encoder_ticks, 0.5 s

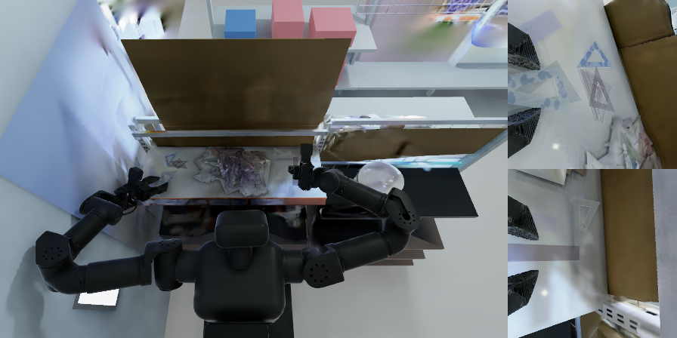R joints -121 -75 118 -132 -140 18 -64, 470 -252 72, 60 -4 -80, -8 -100 -1, 39. L joints -40 110 -63 -119 82 9 -14, 436 399 10, 66 -38 -65, -50 -87 0, 49. Camera -134 -42 1161, 48 0 -88, 0 -100 0
674,1200,3395,546,459,2250,1316,39,1598,3299,1335,693,2976,2147,1888,49

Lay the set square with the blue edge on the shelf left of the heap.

674,1200,3395,546,459,2250,1316,40,1598,3299,1332,693,2975,2142,1888,62
